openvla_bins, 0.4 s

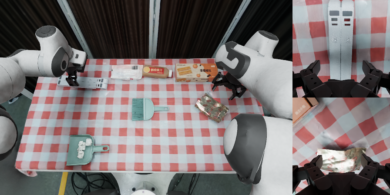R 366 -19 882, -15 59 80, 83 51 -22, 78. L -345 -105 941, 1 39 92, -9 92 -38, 85. Camera 897, -1 -39 -92

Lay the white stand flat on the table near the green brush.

128 128 128 128 128 128 235 128 132 144 128 128 128 255
